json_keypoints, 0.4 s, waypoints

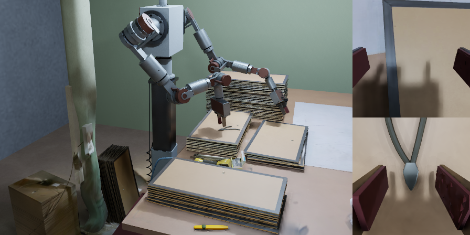R 362 40 141, 13 11 -99, 66 -75 0, 43. L 734 382 137, 54 -27 -80, -24 -96 16, 83. Base. Camera 677 -2000 925, -27 90 -34, 96 29 0
{"right": {"points": [346.6, 27.5, 259.4, 341.2, 64.0, 141.0, 382.7, 16.5, 141.2]}, "left": {"points": [670.1, 414.4, 233.4, 721.8, 333.0, 145.3, 746.8, 431.8, 129.1]}, "base": [0.0, 0.0, 0.000]}

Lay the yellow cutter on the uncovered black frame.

{"right": {"points": [346.2, 27.6, 271.2, 340.7, 64.3, 152.8, 382.4, 16.5, 153.0]}, "left": {"points": [670.0, 414.2, 233.3, 721.8, 332.5, 145.3, 746.9, 432.0, 129.1]}, "base": [0.0, -0.1, 0.000]}
